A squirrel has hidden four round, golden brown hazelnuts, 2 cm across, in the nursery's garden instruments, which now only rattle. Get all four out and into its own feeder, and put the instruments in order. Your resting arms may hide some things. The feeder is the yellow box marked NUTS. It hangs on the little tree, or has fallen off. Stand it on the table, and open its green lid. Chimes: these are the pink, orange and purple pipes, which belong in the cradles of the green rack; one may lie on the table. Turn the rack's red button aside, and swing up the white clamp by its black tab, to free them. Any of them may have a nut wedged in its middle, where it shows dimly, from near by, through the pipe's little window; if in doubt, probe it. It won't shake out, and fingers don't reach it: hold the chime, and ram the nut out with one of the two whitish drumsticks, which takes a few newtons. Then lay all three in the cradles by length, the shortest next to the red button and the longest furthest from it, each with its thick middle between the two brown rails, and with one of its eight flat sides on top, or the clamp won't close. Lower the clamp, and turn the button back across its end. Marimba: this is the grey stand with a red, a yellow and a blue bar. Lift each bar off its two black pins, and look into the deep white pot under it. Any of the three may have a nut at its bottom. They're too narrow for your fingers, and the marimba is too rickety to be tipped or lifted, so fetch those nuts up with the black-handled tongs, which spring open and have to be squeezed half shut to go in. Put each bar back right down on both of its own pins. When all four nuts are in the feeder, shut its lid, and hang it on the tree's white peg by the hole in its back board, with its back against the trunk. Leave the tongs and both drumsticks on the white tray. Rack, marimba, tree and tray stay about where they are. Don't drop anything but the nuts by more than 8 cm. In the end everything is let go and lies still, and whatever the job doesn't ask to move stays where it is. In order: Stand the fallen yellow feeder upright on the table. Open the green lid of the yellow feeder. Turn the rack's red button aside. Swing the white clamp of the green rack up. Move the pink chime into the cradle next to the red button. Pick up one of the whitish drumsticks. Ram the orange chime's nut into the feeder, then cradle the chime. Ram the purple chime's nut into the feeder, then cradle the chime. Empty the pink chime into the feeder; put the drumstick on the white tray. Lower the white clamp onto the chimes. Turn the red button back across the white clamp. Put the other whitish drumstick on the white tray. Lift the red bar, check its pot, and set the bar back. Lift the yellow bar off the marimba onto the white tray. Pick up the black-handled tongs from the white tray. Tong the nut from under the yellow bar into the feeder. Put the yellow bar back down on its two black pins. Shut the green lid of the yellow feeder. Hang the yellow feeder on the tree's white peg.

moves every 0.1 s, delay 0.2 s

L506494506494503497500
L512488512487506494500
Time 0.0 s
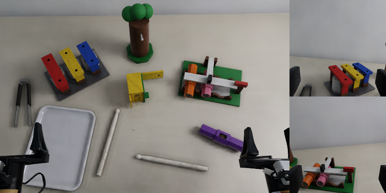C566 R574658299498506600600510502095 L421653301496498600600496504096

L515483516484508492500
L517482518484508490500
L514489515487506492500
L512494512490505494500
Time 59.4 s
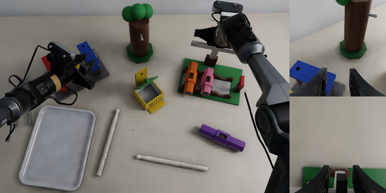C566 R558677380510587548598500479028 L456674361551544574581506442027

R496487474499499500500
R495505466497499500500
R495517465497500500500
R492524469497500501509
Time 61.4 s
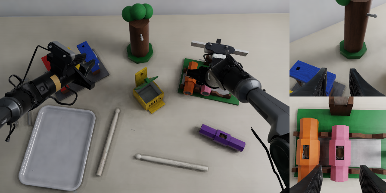C566 R552693352508591540598501478045 L456674361551544574581506442027

R500506498
R500505498
R500505498
R500504498
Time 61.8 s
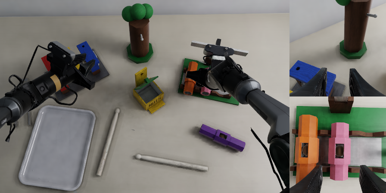C566 R552693351508591540598500479045 L456674361551544574581506442027

R500503499
hold
hold
hold
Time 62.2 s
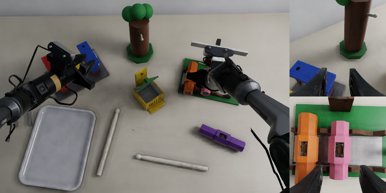C566 R552694351508591540598500480045 L456674361551544574581506442027

L503506487495496500500
L507513474490492499500
L507514473489492499500
L507516471488491499500
L507517468486490499500
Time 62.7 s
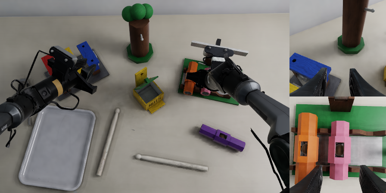C566 R552694351508591540598500480045 L457677354546550573584502446027

L506516469487491499500
L506518467487490500500
L507518465487490501500
L507518466487491501500
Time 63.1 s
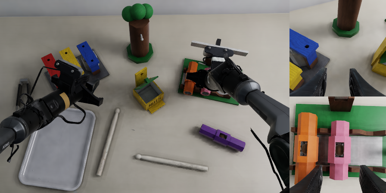C566 R552694351508591540598500480045 L459681345540559570588496453027

L506519464486492502500
L507520463486492502500
L507520462486492502500
L507520461485493503500
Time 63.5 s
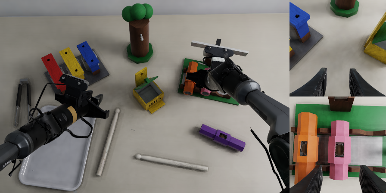C566 R552694351508591540598500480045 L462688331531571563593492463027

L507521460485493504500
L505516469488494504500
L504516468488495505500
L504516468489496506500
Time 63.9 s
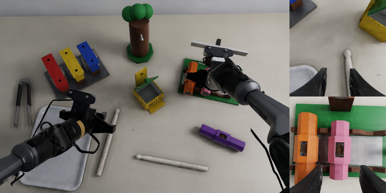C566 R552694351508591540598500480045 L464693320524581554595491471027

L505517467488496507500
L503513475491496505500
L502511479492497505509
L502510482493497505509
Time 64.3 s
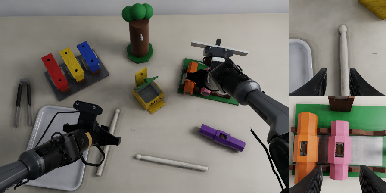C566 R552694351508591540598500480045 L466697311518587546596494473027

L502510483494498506500
L502509486495498505500
L502507490495498504500
L502506492496498504500
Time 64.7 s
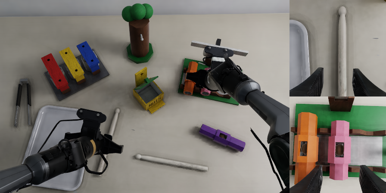C566 R552694351508591540598500480045 L466700305513590541597497476036

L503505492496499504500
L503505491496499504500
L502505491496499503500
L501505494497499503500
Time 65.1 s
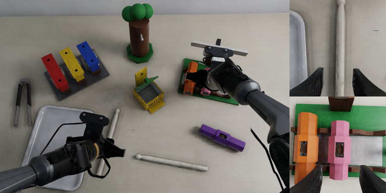C566 R552694351508591540598500480045 L467701303511592539597499476036

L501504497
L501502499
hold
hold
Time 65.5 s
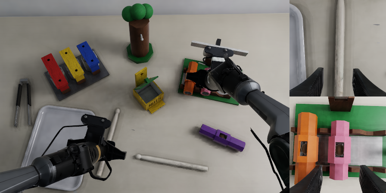C566 R552694351508591540598500480045 L467701302509593537597500477036

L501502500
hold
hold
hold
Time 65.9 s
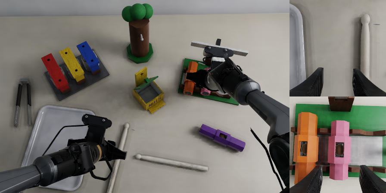C566 R552694351508591540598500480045 L467702302508593536597501477036

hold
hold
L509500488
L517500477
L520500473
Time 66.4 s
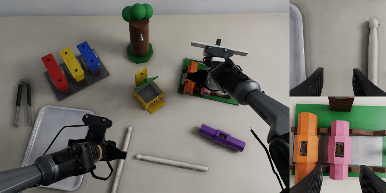C566 R552694351508591540598500480045 L469702299508593536597500477036

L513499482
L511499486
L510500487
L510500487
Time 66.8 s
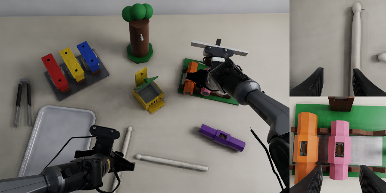C566 R552694351508591540598500480045 L474702292508593536598500478036

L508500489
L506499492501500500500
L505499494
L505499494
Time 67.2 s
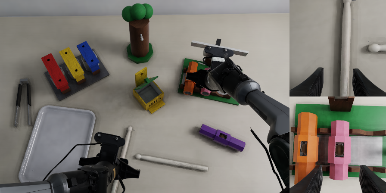C566 R552694351508591540598500480045 L477702288508593536598500478036

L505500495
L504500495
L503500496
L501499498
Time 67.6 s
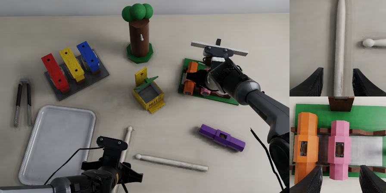C566 R552694351508591540598500480045 L479702286508593536598500479036

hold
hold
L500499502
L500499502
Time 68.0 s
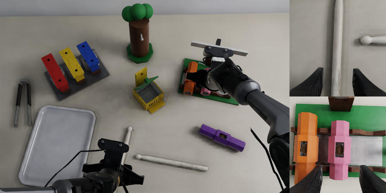C566 R552694351508591540598500480045 L479702285508593536598500479036

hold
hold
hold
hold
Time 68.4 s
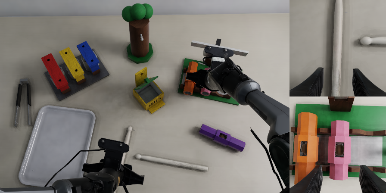C566 R552694351508591540598500480045 L479702285508593536598500478036

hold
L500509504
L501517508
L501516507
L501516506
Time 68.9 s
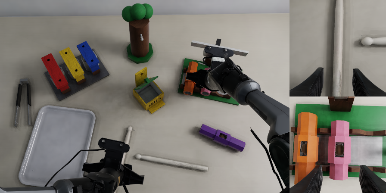C566 R552694351508591540598500480045 L479703286507593537597502478036

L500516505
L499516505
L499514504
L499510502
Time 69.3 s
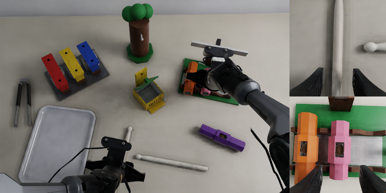C566 R552694351508591540598500480045 L480708289507592538597502477036

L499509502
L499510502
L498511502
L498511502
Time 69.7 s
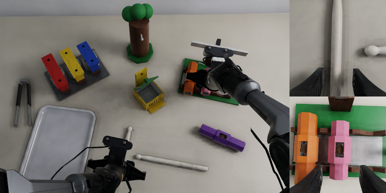C566 R552694351508591540598500480045 L481710290508592538597501477036

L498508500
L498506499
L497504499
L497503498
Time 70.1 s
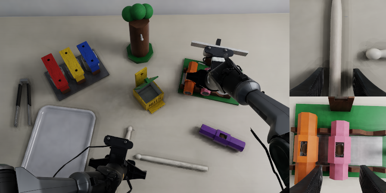C566 R552694351508591540598500480045 L481712291508592538597501477036

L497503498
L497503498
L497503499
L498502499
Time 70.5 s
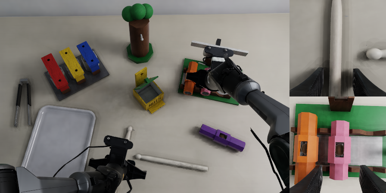C566 R552694351508591540598500480045 L481713290508593537597501477036

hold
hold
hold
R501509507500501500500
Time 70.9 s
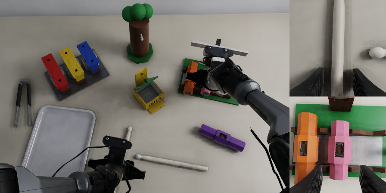C566 R552694351508591540598500480045 L480713290508593536597500477036

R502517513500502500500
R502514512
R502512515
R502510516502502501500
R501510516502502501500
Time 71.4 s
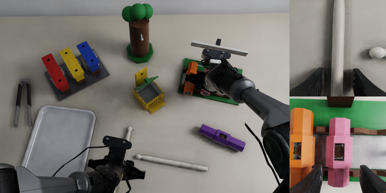C566 R552701352509592538598499479045 L480713290508593536597500477036

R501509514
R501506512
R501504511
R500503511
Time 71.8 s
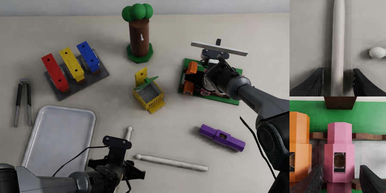C566 R553706355510592537597499477045 L480713290508593536597500477036

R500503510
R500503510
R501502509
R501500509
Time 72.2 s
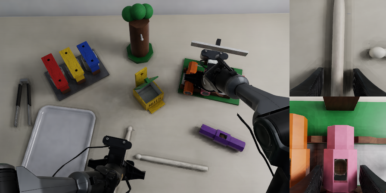C566 R553709357510592538597499477045 L480713290508593536597500477036

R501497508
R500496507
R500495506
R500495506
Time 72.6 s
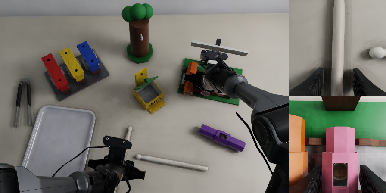C566 R553709357510592538597499477045 L480713290508593536597500477036

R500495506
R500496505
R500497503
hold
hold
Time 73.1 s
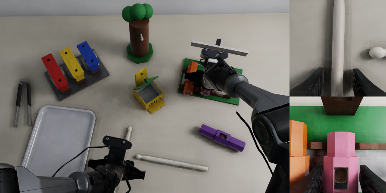C566 R553708358509592539597500477045 L480713290508593536597500477036

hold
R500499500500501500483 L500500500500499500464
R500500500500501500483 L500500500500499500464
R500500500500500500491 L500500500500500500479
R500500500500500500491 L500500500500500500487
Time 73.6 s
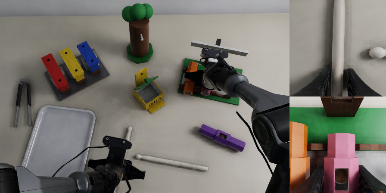C566 R553708359509592539597500476038 L480713290508593536597500478014

R500500499500500500491 L500500500500500500487
L500500500500500500487
R500486499 L500485500
R500471499 L500471500
R489463491497499504490 L504464499497496497490
R478461483495498509490 L509463498495491493490
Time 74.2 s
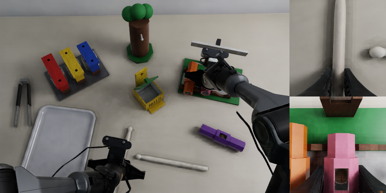C566 R553704359510592539597500476038 L480709290508593536598500478014

R467471475492498513490 L513471496492488490490
R462481471490497515490 L514477496491488489490
R465488474491497514490 L513482497493490490490
R465490474491497515490 L515482497493490489490
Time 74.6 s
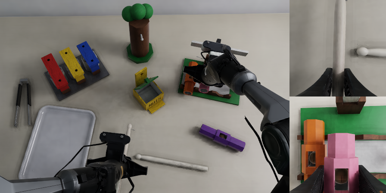C566 R546696353499594533597509476038 L483702289512595530599491489014

R463489474491496516490 L518480496492490488490
R467490477492496514490 L516481497493491489490
R465491476491496515490 L518478497493491488490
R462491475491496516490 L520475497492491487490
